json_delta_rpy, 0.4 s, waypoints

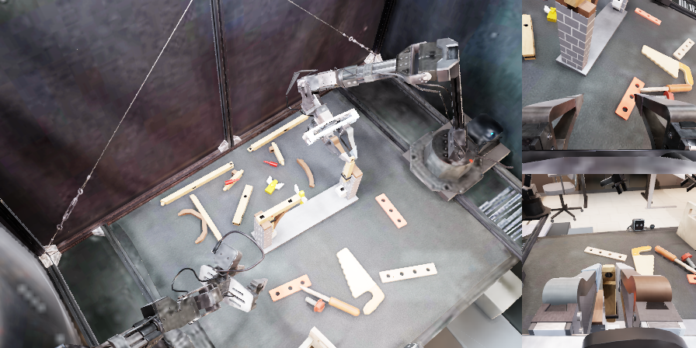R 111 -156 204, -94 8 -33, 9 100 -3, 13. L 38 203 101, 9 -80 -59, -92 -29 26, 62. Camera -285 417 1215, 41 -31 -86, -59 -80 0

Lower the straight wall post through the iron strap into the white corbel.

{"right": {"position": {"x": -1.2, "y": -1.7, "z": -12.9}, "rotation": {"roll": -0.3, "pitch": -0.1, "yaw": 0.5}, "grip": 0.00}, "left": {"position": {"x": 0.1, "y": -0.4, "z": 0.3}}}
